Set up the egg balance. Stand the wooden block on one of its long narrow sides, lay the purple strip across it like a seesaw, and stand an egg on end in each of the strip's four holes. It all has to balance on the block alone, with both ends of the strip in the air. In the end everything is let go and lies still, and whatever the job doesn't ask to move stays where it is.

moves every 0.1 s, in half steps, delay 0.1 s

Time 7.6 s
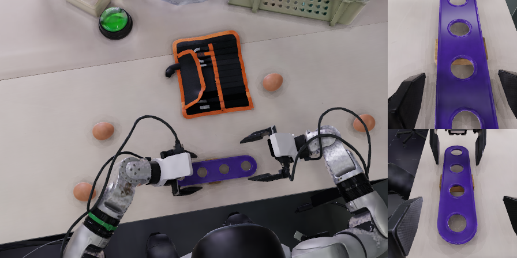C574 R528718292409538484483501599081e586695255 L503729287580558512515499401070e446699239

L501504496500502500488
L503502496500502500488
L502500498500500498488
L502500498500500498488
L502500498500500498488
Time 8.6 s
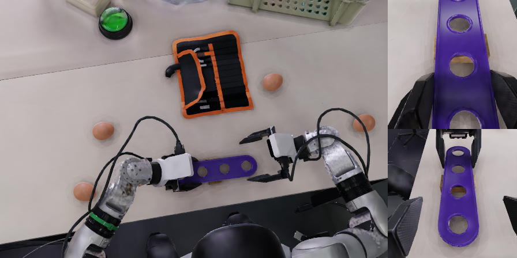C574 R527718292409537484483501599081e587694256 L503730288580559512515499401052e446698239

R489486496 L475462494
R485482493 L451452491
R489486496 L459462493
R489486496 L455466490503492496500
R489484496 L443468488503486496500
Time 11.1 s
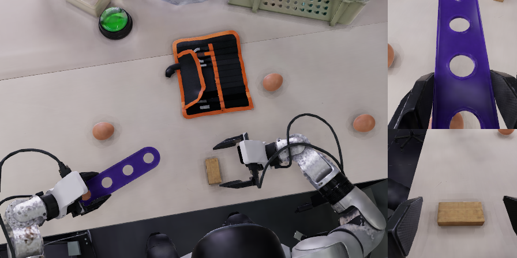C574 R512720289408537485485502599081e583697258 L451715278569558543554498416052e437682214

R498508498 L482492499
R498506498 L488494498
R498504498 L494492499
R498504498 L496492499
R498504498 L496494499
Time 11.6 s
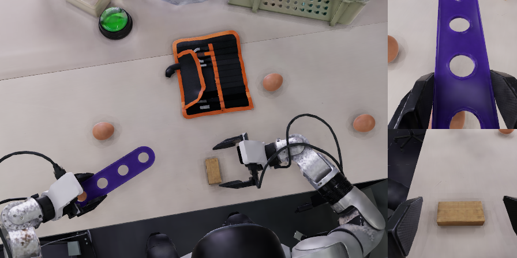C574 R512721289408537485485502599081e583698258 L449715278568559544556498417052e437682214

R498504498 L496494499
R498504498 L496494499
R498504498 L496494499
R500504498 L496494499
R500504498 L498496500
R500504498
R498504498
hold
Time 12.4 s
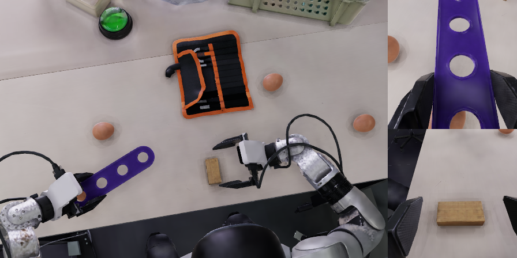C574 R512721289408537485485502599081e583698258 L448715278568558544556498417052e437681214

L498496500
hold
hold
hold
hold
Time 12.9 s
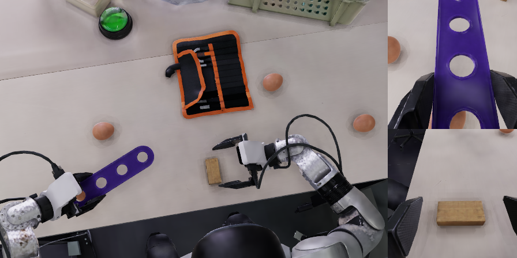C574 R512721289408537485485502599081e582698258 L448714278568558545556499417052e436681214

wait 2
R496508499
R492518499
R490534498
R492546501
R494548501
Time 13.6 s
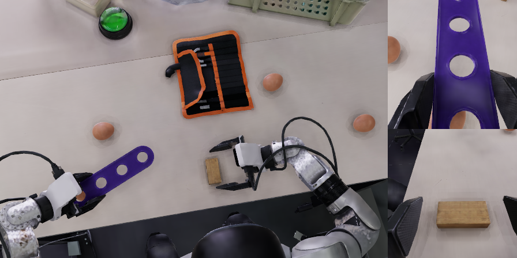C574 R510726288408536485485502599081e581700258 L448714278568558545556499417052e436681213

R498544502
R500528500500500498494
R502514498500500498494
R502504498500500498488
R502502500500500500488
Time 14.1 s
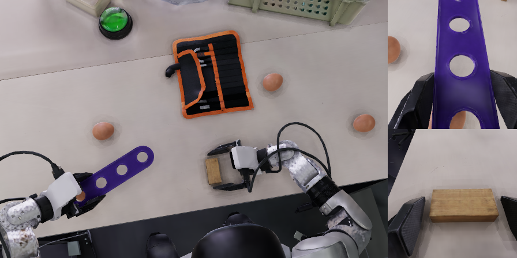C574 R510731288408537486485502599072e578702257 L448714278568558545556499417052e436681213

R502502500500498500488
R502502500500498500488
R500502500500500500488
R500500500502500500488
R500500500502500500494
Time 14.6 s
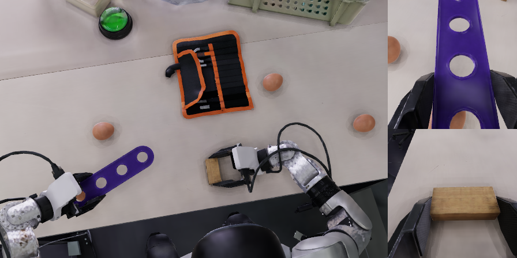C574 R510731288408537486485502599059e578702257 L448714278568558545556499417052e436681213

R500500500500500500494
R500492500500500500494
R500484500500500500504
R500480502505498483500
R499478504507498469500
